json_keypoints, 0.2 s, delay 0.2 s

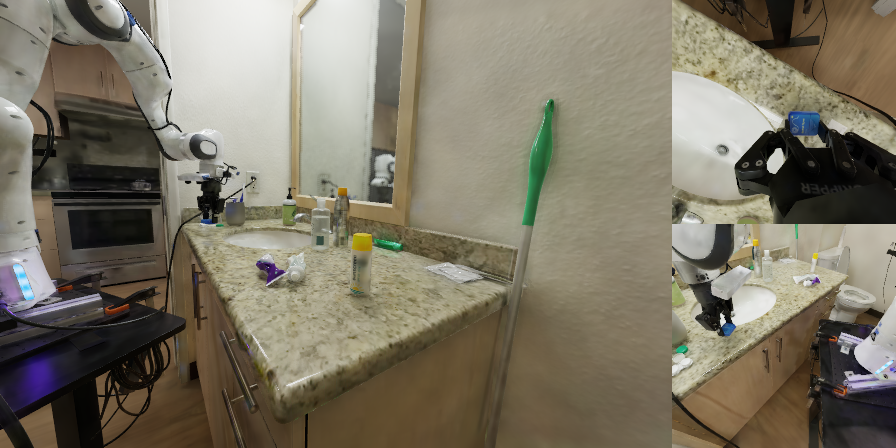R 541 51 48, -7 1 -100, 8 100 1, 51. Camera -183 -800 200, 91 38 -15, 39 -92 3
{"arm": {"points": [549.9, 49.3, 167.3, 538.2, 15.6, 47.4, 543.8, 86.0, 47.8]}}

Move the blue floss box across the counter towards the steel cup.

{"arm": {"points": [543.7, 42.6, 171.6, 533.9, 27.8, 51.9, 536.3, 58.7, 51.9]}}
